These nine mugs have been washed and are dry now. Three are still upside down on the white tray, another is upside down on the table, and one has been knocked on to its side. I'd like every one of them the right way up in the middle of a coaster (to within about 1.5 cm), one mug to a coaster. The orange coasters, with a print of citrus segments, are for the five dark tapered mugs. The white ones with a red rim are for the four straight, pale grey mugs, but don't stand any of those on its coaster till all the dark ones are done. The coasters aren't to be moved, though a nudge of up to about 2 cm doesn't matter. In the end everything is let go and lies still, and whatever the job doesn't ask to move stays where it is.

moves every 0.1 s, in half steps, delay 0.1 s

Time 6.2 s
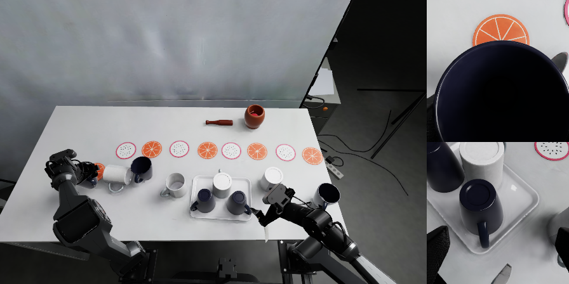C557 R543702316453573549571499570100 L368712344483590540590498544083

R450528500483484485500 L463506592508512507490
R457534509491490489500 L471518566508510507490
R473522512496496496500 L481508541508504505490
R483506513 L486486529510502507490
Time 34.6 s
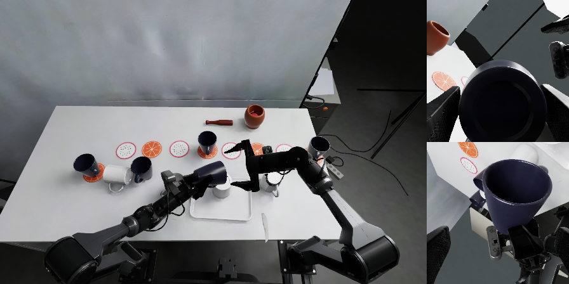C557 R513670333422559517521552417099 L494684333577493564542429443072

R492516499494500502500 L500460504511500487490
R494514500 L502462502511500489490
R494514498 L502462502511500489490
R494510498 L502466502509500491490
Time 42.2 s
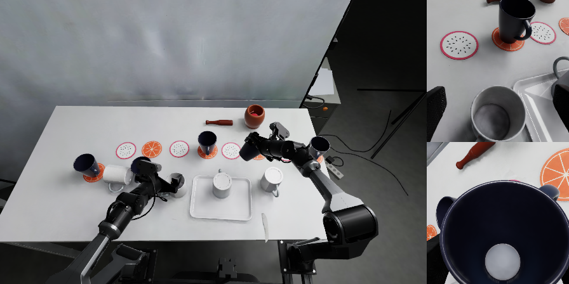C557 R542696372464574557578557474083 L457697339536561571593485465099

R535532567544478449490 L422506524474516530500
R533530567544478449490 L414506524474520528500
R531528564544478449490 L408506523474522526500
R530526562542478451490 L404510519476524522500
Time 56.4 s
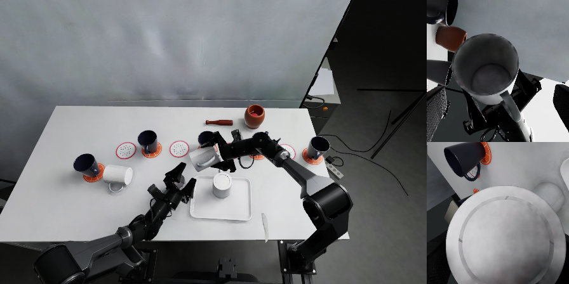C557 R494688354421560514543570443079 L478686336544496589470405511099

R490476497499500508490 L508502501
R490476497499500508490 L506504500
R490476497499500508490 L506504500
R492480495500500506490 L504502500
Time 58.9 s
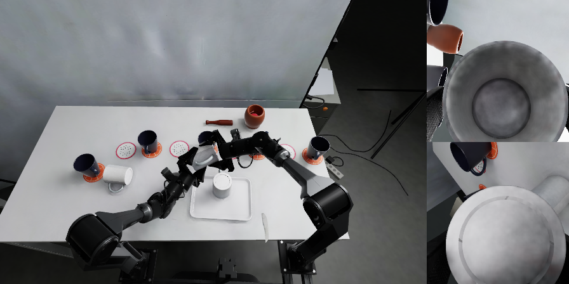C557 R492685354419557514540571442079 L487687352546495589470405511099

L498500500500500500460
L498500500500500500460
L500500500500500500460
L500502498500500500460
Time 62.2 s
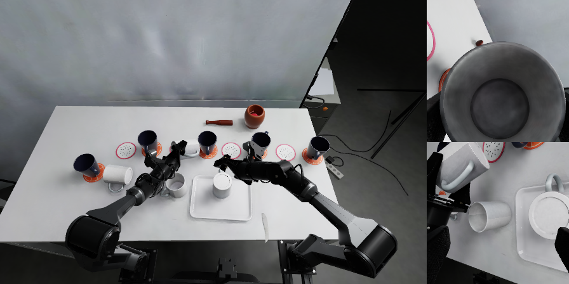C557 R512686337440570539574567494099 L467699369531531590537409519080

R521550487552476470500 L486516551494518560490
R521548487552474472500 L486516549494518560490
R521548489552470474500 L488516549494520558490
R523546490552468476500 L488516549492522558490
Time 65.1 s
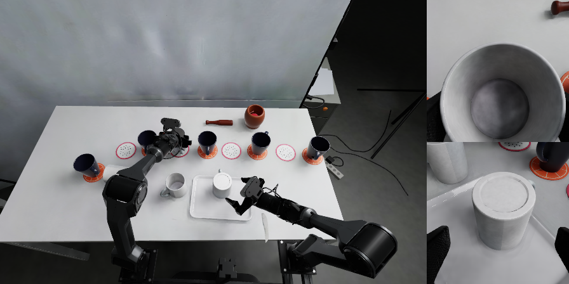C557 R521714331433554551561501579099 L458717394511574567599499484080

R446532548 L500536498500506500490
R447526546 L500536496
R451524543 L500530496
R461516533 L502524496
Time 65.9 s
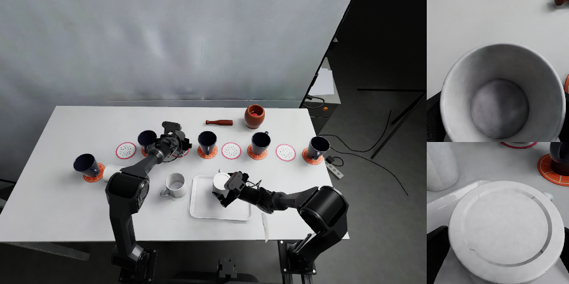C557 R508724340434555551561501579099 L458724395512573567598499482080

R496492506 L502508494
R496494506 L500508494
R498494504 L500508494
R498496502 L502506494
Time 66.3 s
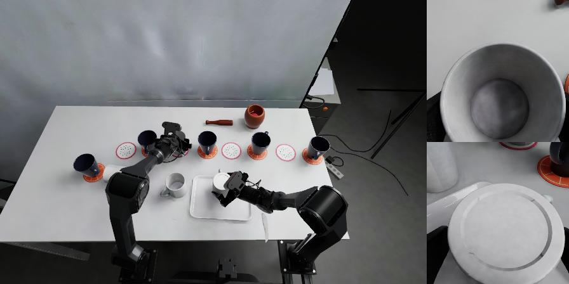C557 R508724341433554551561501579099 L458724395513573567598499482080

R498496502 L500504496
L500504496
L498504498
L500504498
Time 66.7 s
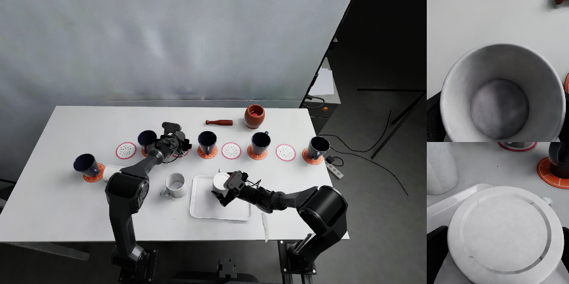C557 R508724341433554552562501579099 L458724395513573567598499482080

L500504498
L500504498
L498504498
L498504498
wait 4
R500500500500500500460 L498502498498500500521
R500500500500500500460 L498502498498500500521
R500500500500500500460 L500502498498500500517
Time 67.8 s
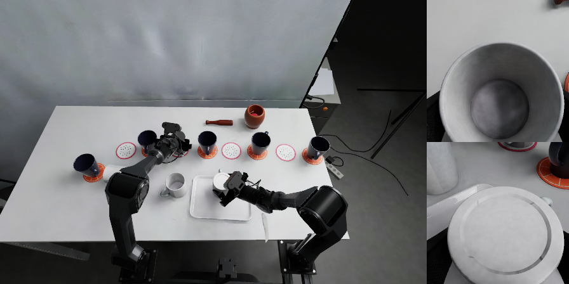C557 R508724341433554552562501579082 L458724395513573567598499481090

R500500500500500500460
R502500500500500500460
R502500500500500500460
hold
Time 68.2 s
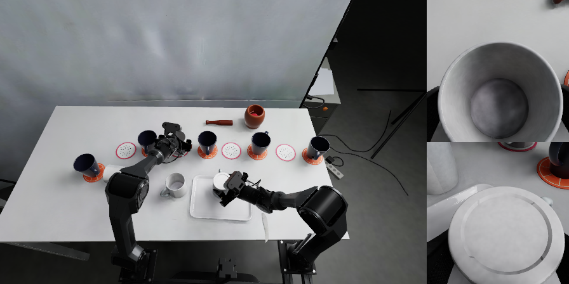C557 R508724341433554552562501579079 L459724395514573567598499481099

R500480500 L495488484
R500460500502500502490 L492476469
R498440500 L489460455
R492420503504498504490 L488450447498500504500
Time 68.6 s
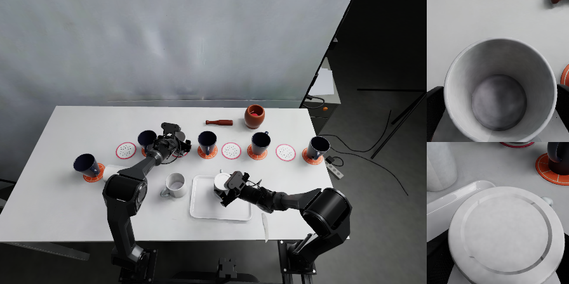C557 R509723340435556551562501578079 L458722392514573567598499481099

R490408505501502514490 L499446432498496494500
R492404505498506522490 L514446421501494482500
R496418504493512536490 L541454411503492464500
R501432508489518545490 L557460406505490452500
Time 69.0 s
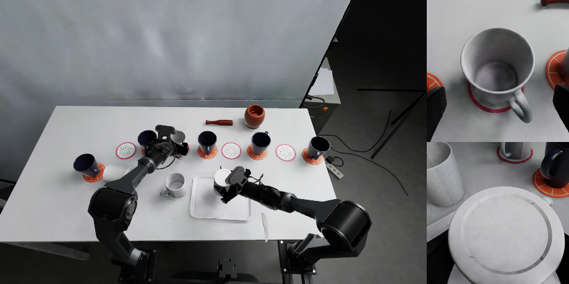C557 R509712340433554551564506577079 L457712381516572568598494484099

R505442510484522551490 L569464409508488442500
R507450509482524557490 L572466413510486439500
R507454509482524559490 L572468419511486437500
R509452509482526561490 L570470421509488434500
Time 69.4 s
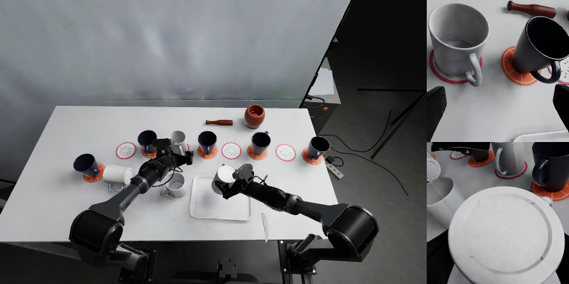C557 R510707341430546554569525568079 L466707367529564571595469489099

R509452511482526561490 L566470423507490434500
R511452511480526561490 L562468424507490434500
R511452513480524561490 L556468426505492434500
R509452513480524561490 L549468427505492434500
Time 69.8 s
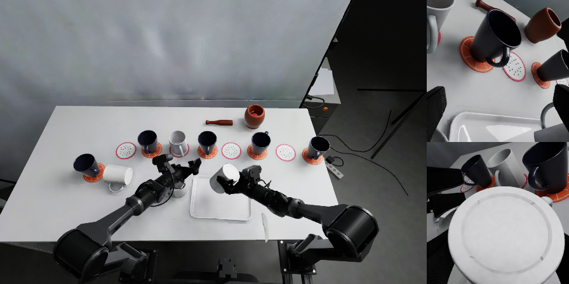C557 R512702341427531561566556550079 L477702351545546577576435494099

R505448512478522559490 L545468429503494432500
R501446510478520559490 L539466431503494434500
R495442508478518561490 L533462432501496434500
R494438506478516561490 L527460434501498434500
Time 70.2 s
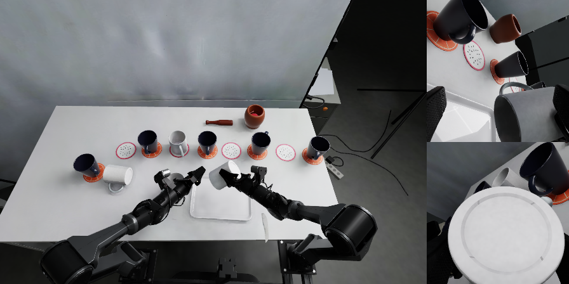C557 R513698343429521567552580531079 L484697339555526579548412495099

R492440503478514559490 L520460439501500436500
R490440503478512557490 L518460443501500438500
R488440501482510553490 L513458455500502444500
R486440501484508549490 L511458465500502448500
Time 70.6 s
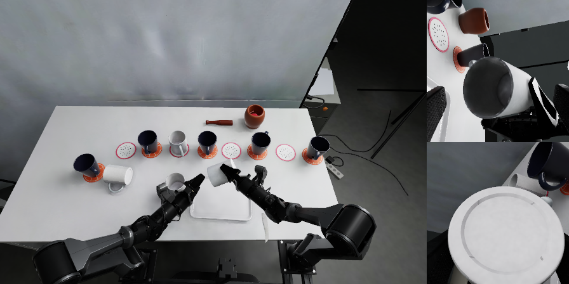C557 R511694343431514571531594511079 L488692329560506579516401496099

R484440501489508545490 L519466487499502460500
R484442501491506541490 L528474506500502472500
R490448501498504530490 L521490512499502486500
R496454504505502520490 L516492507501502492500
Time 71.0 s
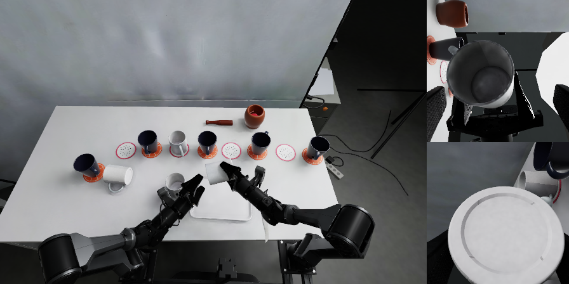C557 R509691342432511573514599499079 L490687327560495580495400497099

R496458504509502515490 L512492501
R496460504509500513490 L510492501
R498460504509500513490 L510492501
R498460504509500513490 L510494503
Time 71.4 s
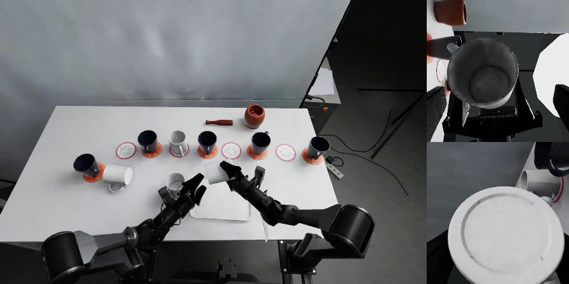C557 R509690342432510573512599497079 L491687327560494580493400498099

R496466502509500511490 L508494501
R498476502508500507490 L504496500
R498490500
hold
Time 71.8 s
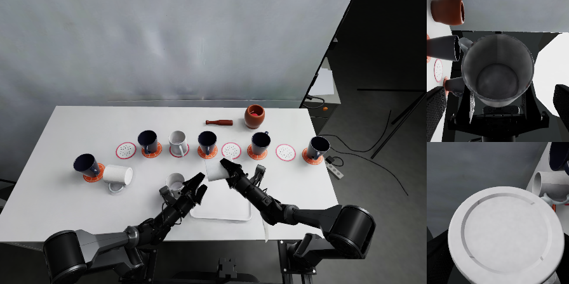C557 R509685343432504574506600501079 L492686328561493579492400497099

hold
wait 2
L515498515
L530496528
L541494541500498502500
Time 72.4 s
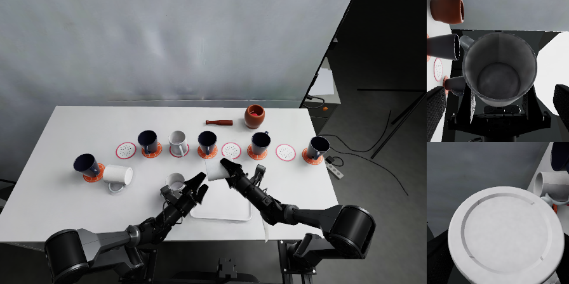C557 R509685343432503574506600501079 L493686329561493579492400497099

L543494545
L537496545
L533500543
L526504532
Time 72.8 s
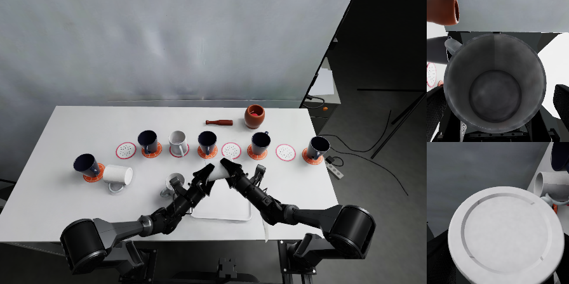C557 R509685343432503574506600501079 L500684336560492580492400496099

L518504523
L509506513
L504506506
L502508502
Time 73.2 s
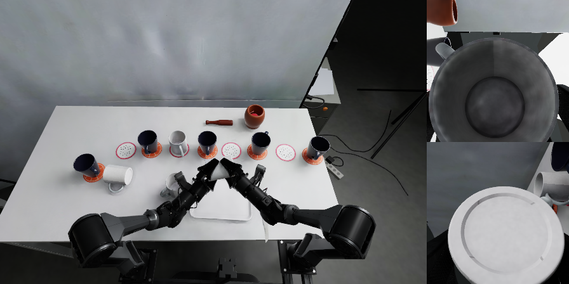C557 R509685343432503574506600502079 L503684340560492580492400496099

L500508500
L500508500
L500506500
L500506500
hold
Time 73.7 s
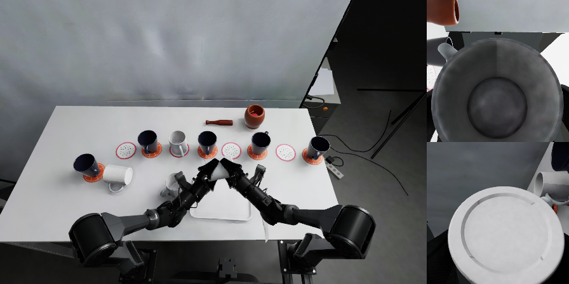C557 R509685343432503574506600502079 L503685340560493580493400496099

hold
L500500500500500500460
L500500500500500500460
L500500500500500500460
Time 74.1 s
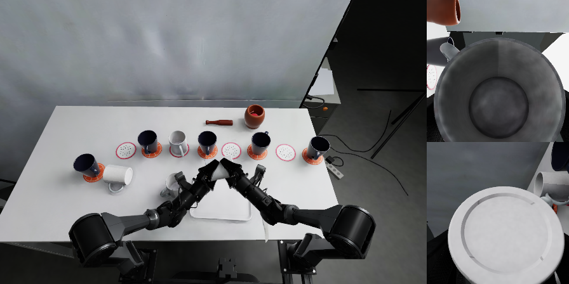C557 R509685343432503574506600502079 L503685340560494580493400497083

L500498500500500498460
L500498498500500498460
L500498498500500498460
hold
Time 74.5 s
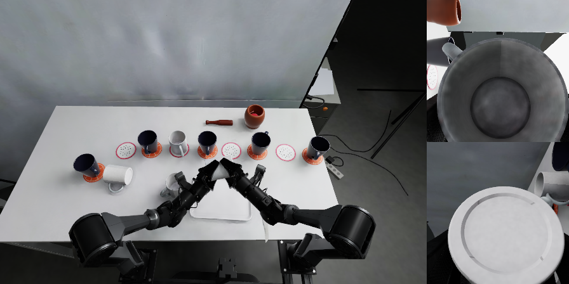C557 R509685343432503574506600502079 L503685340560494580494400497080

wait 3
R500500500500500500521
R500500500500500500521
R500500500498500500517
R502508500 L498490502
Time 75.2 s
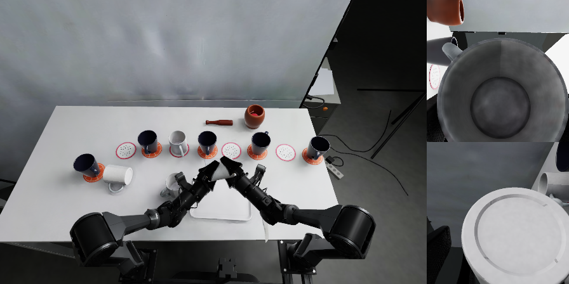C557 R508684343432501574505600503098 L503686340560495580494400498080

R502510500 L498490502
R500510498 L498490500
R500508498 L500490500
R515508483 L500492500
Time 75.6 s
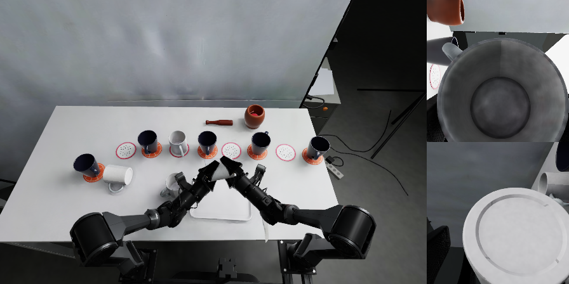C557 R508684343432501574505600503099 L503687340560495580494400498080

R530508468 L500490500
R546510451 L500492500
R556512444 L500494500
R542514441503496486500 L480490525503494508490
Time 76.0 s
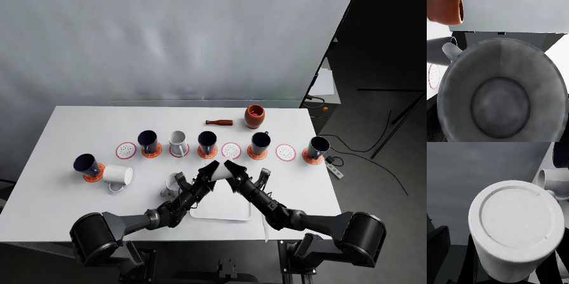C557 R513683337432501573505600502099 L503686340560495580494400498080

R526516442506492474500 L462486549503486514490
R493524455511486459500 L443484570502480524490
R470530466512482449500 L434478579504478530490
R451530478514478443500 L420480584501476542490
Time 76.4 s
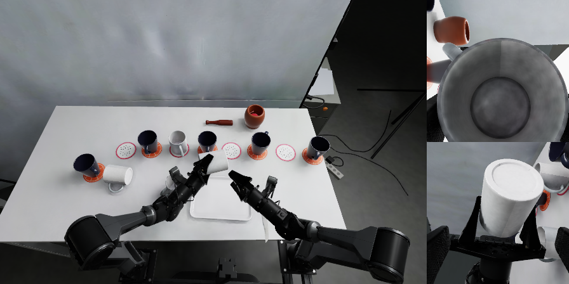C557 R515684329428507569517598508099 L496686348553500585502400498080

R441522486516476443500 L407482588498476550490
R437520489518474443500 L398486583496478556490
R432524491518472441500 L390490576492480558490
R434528495516470439500 L387494566490484559490
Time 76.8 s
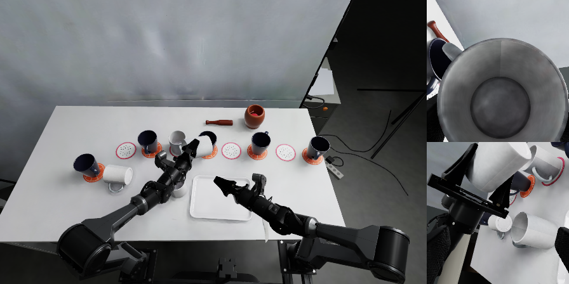C557 R507685326424520561540590520099 L482684361540512591525403502080

R436530497516468439500 L383494560488488561490
R440532500516468441500 L378496553484492561490
R442532502516466443500 L372498551484494561490
R445534506516464443500 L366504546480498561490
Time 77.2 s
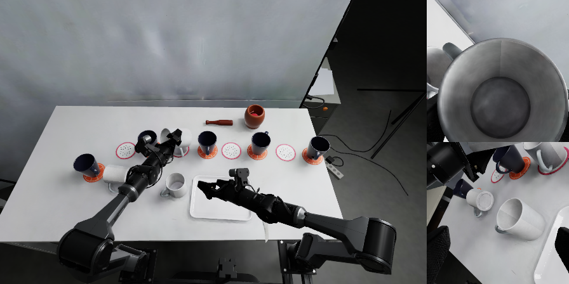C557 R495687326423541549562568539099 L458683373523531592558420513080

R447534508516462445500 L360510544478502561490
R453534511516460445500 L359514538476506558490
R457534515516458447500 L361514536476508554490
R461536517514458449500 L361520532474510552490
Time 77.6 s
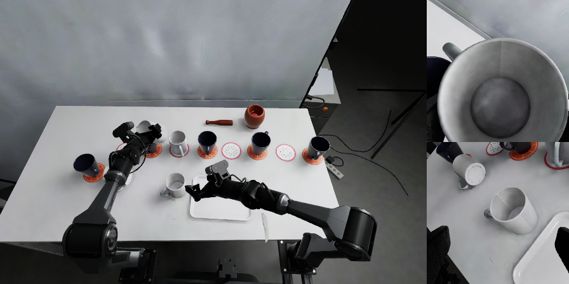C557 R485690327428558538567544560099 L434685380509547588582446520080

R463538517512458451500 L359524532474512550490
R466542520511456453500 L361538530472514548490
R470544522511456453500 L364550528472518548490
R474546524513454455500 L386572526473520542490
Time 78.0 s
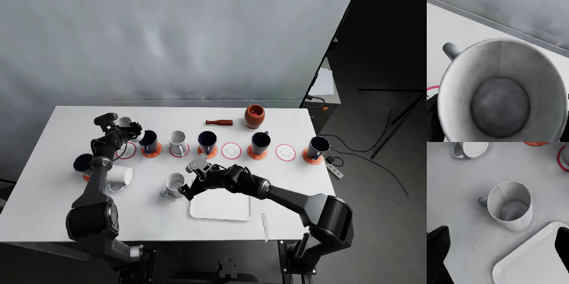C557 R478693330435571527560525576099 L413688385500558581593470521080

R478546524511456457500 L408590523471520536490
R480546523511458461500 L440598522476518524490
R482548521509462465500 L462600521479516518490
R483556519506472472500 L479588518487512511490
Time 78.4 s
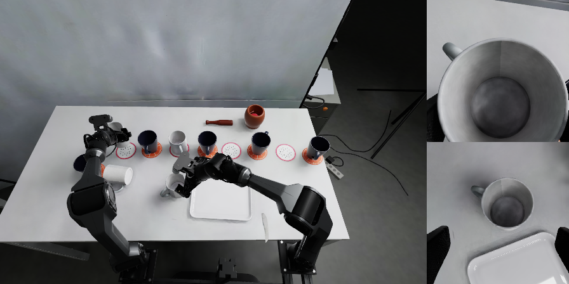C557 R472699334448584517539506592099 L394705389494571571599494514080

R483564517503480480500 L487574517493508508490
R489550509501490488500 L495542512498506506490
R498532504499496492500 L500520504
R502514500 L504508500
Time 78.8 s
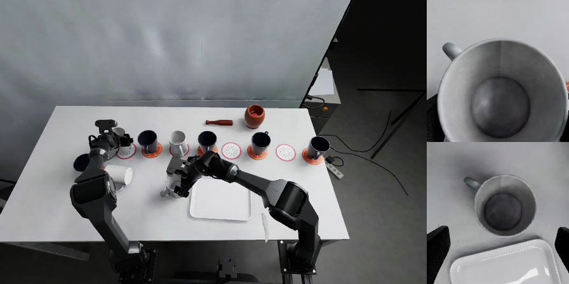C557 R469706336454588514529501596099 L392716392494573568600500508080

R502508500 L504504500
R502510500 L504504498
R502510498 L504504498
R502510498 L504504498
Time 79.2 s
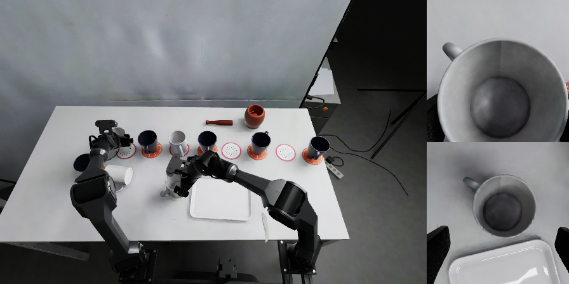C557 R469706336454588513529500596099 L392716392494573568600501508080

R502508498 L504504498
R502504500 L504504498
L502504498
L502504498
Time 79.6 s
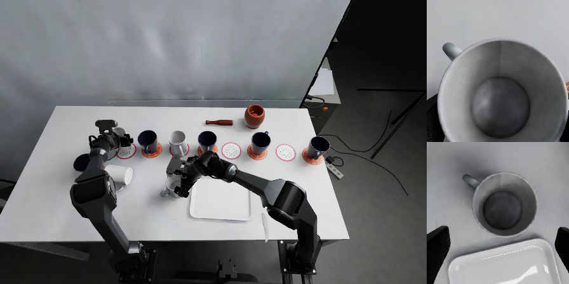C557 R470707336455588513529500596099 L392716392494573568600500508080

L502504498
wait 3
R490522505 L500512500
R477544510 L500524500
R467560516 L498530500
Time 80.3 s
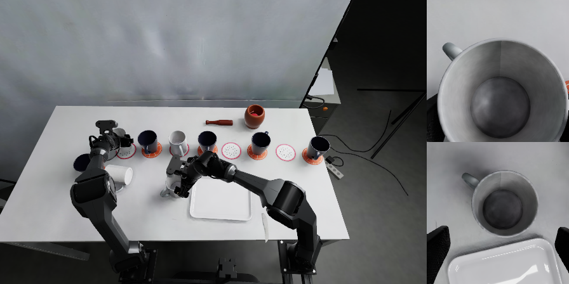C557 R469709336456589512529501596099 L392718391495574567600500508080

R459564517504500502500 L498530502
R459556515506500504500 L496522504
R459548513506498504500 L496516506
R467534510504498506500 L496512506
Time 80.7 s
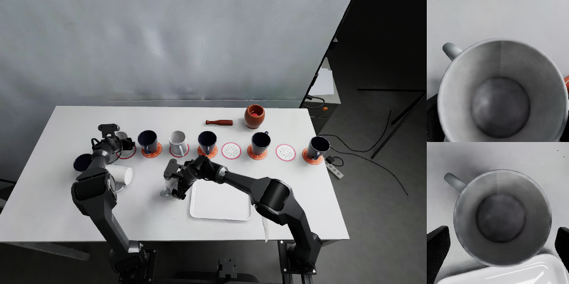C557 R465721339458590512529501596099 L392723391495575566600499508080

R473524510504500506500 L496508506
R479508507 L496504504
R484498505 L496500504
R488492501 L496498504
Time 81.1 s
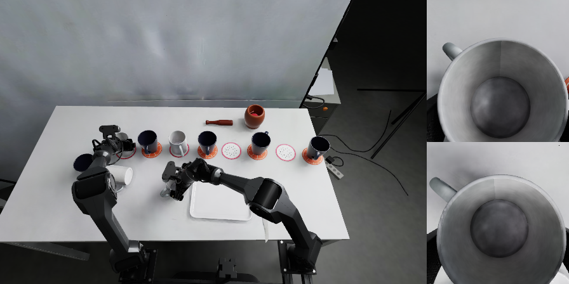C557 R462727340457590513529500596099 L392725391495574567600499508080

R490490501 L498496504
R490492501 L498496504
R490492501 L496496504
R492492499 L496498502
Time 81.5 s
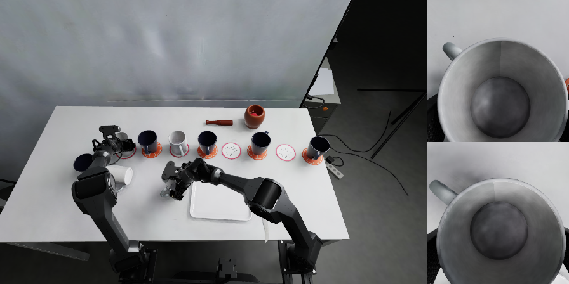C557 R462727340457589513529500596099 L392725391495574567600499508080

R494494500
R496496500
hold
hold
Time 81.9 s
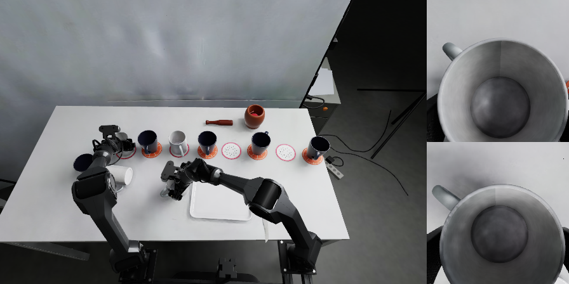C557 R461726340456589514529499596099 L392725391495573568600500508080

hold
hold
R500500500500500500460 L500500500500498498521
R500500500500498500460 L500500500500498498521
R500500500500498498460 L500500500500500498517
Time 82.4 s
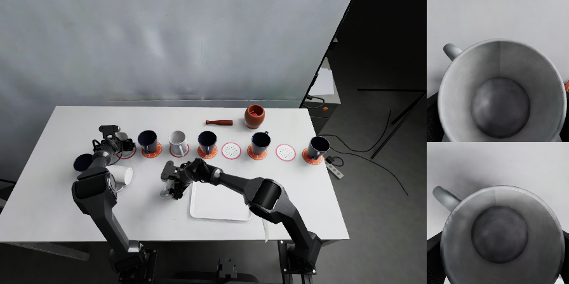C557 R461726340456588514529500596085 L392725391495573568600500508083

R500500500500500498460 L504504498
R502500500500500500460 L504506496
R502500500500500500460 L504506496
L504506496
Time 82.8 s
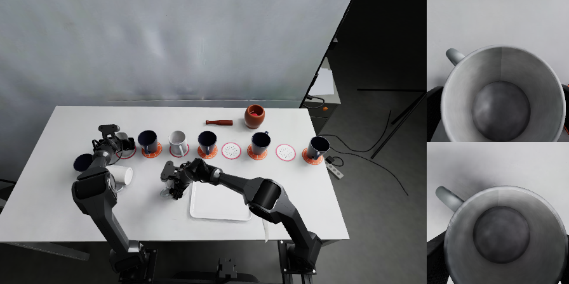C557 R461726340456589514529500596080 L392724392494572569600500509099

R502482500 L505492480
R502462500 L506480466
R502446500 L506462450
R498430502 L506456438
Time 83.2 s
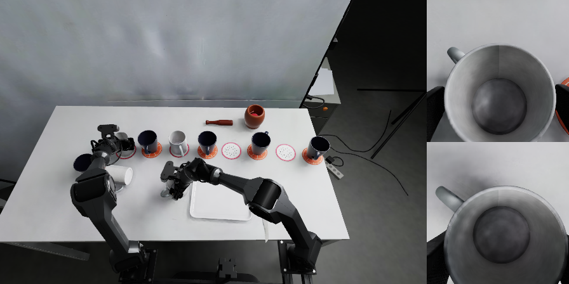C557 R461725339457590512528500596080 L392721390495572569600500508099

R509418513504502504490 L511458433490508505500
R520412522504504506490 L517460429483518511500
R542416535504504504490 L523476431474532520500
R557424548502506504490 L525490436470540526500
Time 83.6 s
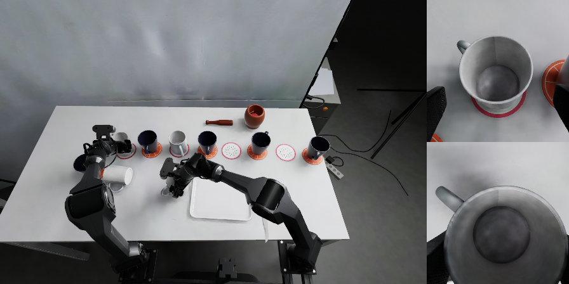C557 R463718339459590511528501596080 L394711381496574567600503502099

R574430560502506502490 L526504444466544530500
R582432562500506502490 L526510448464548529500
R590438561500506502490 L527510454464550531500
R596446559500506502490 L527504462468550532500
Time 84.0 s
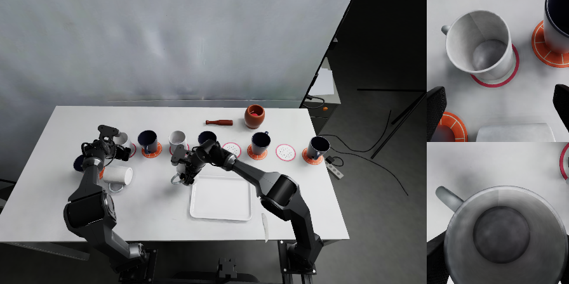C557 R473710348460591512531501595080 L397709373498583556597515481099

R598452559500506502490 L526502468470550532500
R600458561500506502490 L524502468468550532500
R600468563500506502490 L522502470468550532500
R598476565500506502490 L520502469468550532500
